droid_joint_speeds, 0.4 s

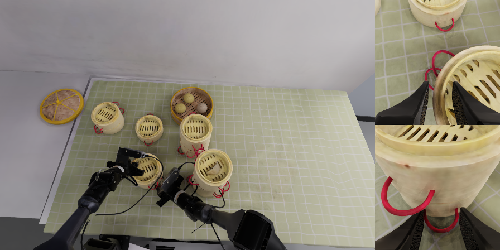R joints 61 119 -56 17 -24 -12, 252 136 28, 47 67 -57, 82 -57 0, 41. L joints -8 76 -38 -7 23 10, 311 254 98, 52 -10 -85, -19 -98 0, 28. Camera 76 19 926, 46 2 -89, 7 -100 1

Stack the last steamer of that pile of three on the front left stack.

[0.00, 0.00, 0.00, 0.00, 0.00, 0.00, 1.00, -0.01, -0.29, -0.03, 0.05, -0.01, -0.06, 0.71]
